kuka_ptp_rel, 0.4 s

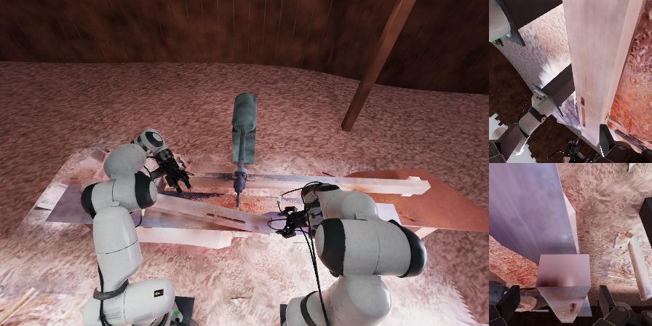R joints 0 4 -5 -151 72 130 31, 406 -185 84, 10 71 -69, -99 13 -1, 90. L joints 16 44 -4 -78 -27 69 -77, 513 280 169, -63 -60 -50, 73 -22 -65, 90. Camera -89 -41 1150, 63 3 -77, 6 -100 1

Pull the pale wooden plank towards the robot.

R: PTP_REL {A1 0.16, A2 0.00, A3 -0.16, A4 0.02, A5 0.13, A6 -0.05, A7 0.01}
L: PTP_REL {A1 -0.19, A2 -0.01, A3 0.24, A4 -0.02, A5 -0.14, A6 -0.03, A7 0.06}
